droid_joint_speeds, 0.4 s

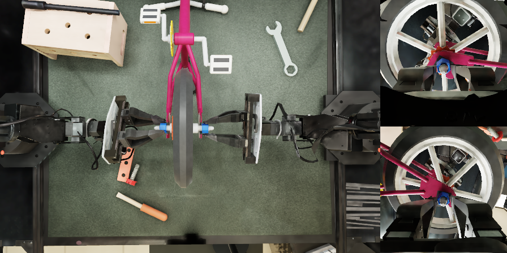R joints 2 4 61 2 -64 166, -2 -38 181, 1 100 1, -98 1 -20, 20. L joints -3 1 67 -2 -66 152, 1 66 181, 0 -100 1, 87 0 -50, 19. Camera -4 5 704, 1 -1 -100, -1 -100 1

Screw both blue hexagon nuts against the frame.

[0.00, 0.01, 0.00, 0.01, -0.02, 0.00, 0.35, 0.01, 0.01, 0.00, 0.01, -0.02, -0.01, 0.35]
